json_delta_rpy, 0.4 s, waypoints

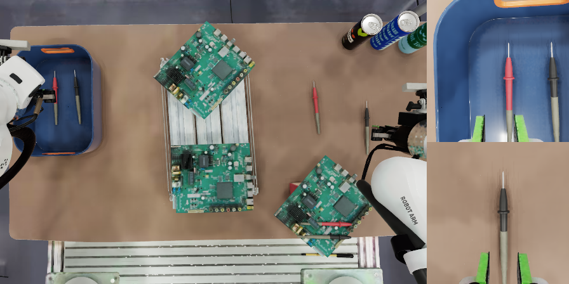R 511 -432 81, 21 0 -98, -1 -100 0, 27. L 602 426 113, 26 18 -95, 3 -98 -18, 25. Camera 455 0 846, 4 -1 -100, -1 -100 1

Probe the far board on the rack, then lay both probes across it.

{"right": {"position": {"x": 1.4, "y": -2.1, "z": -5.7}, "rotation": {"roll": 0.0, "pitch": -0.4, "yaw": -0.4}}, "left": {"rotation": {"roll": 0.1, "pitch": 0.0, "yaw": 0.0}, "grip": 0.28}}
